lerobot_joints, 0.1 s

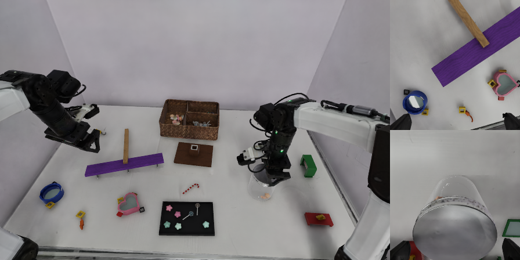R joints 26 102 80 -69 0 -64, 289 -256 115, -1 0 -100, 100 0 -1, 93. L joints -13 85 82 -72 2 6, 298 325 208, 24 -8 -97, -33 -94 0, 93. Camera -163 -11 691, 75 0 -67, 2 -100 2
{"right_j1.pos": 26.4, "right_j2.pos": 102.0, "right_j3.pos": 80.3, "right_j4.pos": -68.9, "right_j5.pos": 0.1, "right_j6.pos": -63.5, "right_grip.pos": 100, "left_j1.pos": -13.1, "left_j2.pos": 85.0, "left_j3.pos": 82.0, "left_j4.pos": -72.4, "left_j5.pos": 2.2, "left_j6.pos": 5.8, "left_grip.pos": 100}

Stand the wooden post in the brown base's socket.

{"right_j1.pos": 26.6, "right_j2.pos": 101.4, "right_j3.pos": 86.0, "right_j4.pos": -75.3, "right_j5.pos": 0.3, "right_j6.pos": -63.4, "right_grip.pos": 100, "left_j1.pos": -13.1, "left_j2.pos": 85.0, "left_j3.pos": 82.0, "left_j4.pos": -72.4, "left_j5.pos": 2.2, "left_j6.pos": 5.8, "left_grip.pos": 100}
